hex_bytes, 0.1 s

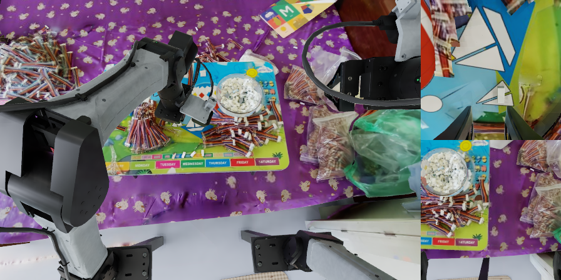R 256 311 204, -5 89 46, 100 1 7, 98. L -70 568 277, 4 100 4, -31 5 -95, 27. Camera 612, 3 94 34, 100 -3 0

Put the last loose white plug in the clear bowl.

8008008008008008000008097FE7FF7FD805809B72
